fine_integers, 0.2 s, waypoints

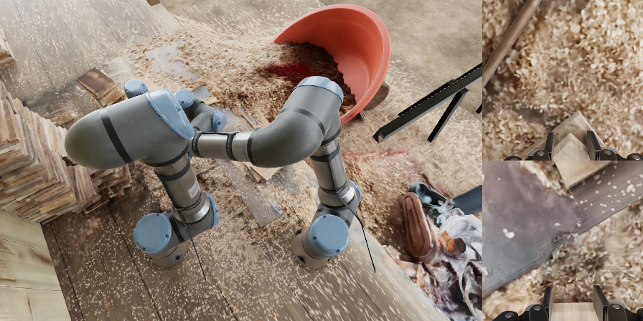R 423 212 9, 0 4 -100, -100 -5 0, 44. L 457 368 10, -2 -2 -100, 74 -67 0, 37. Camera -181 16 984, 48 -2 -88, 1 -100 2
42288,21213,850,-22565,21524,433,4434,45745,36798,1024,28625,12628,-454,3734

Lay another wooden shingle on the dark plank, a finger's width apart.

42230,21330,3136,-22530,21481,486,4463,45701,36678,3199,28616,12597,-498,0
